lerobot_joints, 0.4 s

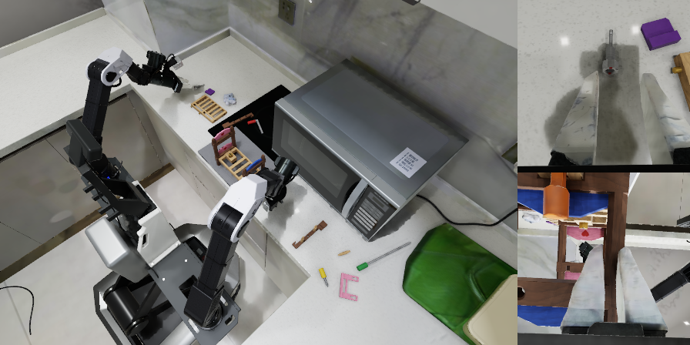R joints 15 124 -75 23 49 114, 352 -99 108, 1 78 -62, -100 1 -1, 14. L joints 23 140 -73 -24 -29 18, 504 480 46, 79 -16 -59, -17 -98 4, 32. Camera 37 -514 989, 35 39 -85, 74 -67 0
{"right_j1.pos": 15.1, "right_j2.pos": 124.1, "right_j3.pos": -75.4, "right_j4.pos": 23.3, "right_j5.pos": 49.0, "right_j6.pos": 114.0, "right_grip.pos": 14, "left_j1.pos": 23.4, "left_j2.pos": 140.2, "left_j3.pos": -72.8, "left_j4.pos": -23.5, "left_j5.pos": -29.0, "left_j6.pos": 17.8, "left_grip.pos": 32}

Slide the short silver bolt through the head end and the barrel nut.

{"right_j1.pos": 15.2, "right_j2.pos": 124.1, "right_j3.pos": -75.4, "right_j4.pos": 23.3, "right_j5.pos": 49.0, "right_j6.pos": 114.0, "right_grip.pos": 0, "left_j1.pos": 24.1, "left_j2.pos": 141.1, "left_j3.pos": -72.6, "left_j4.pos": -25.4, "left_j5.pos": -29.0, "left_j6.pos": 19.7, "left_grip.pos": 32}
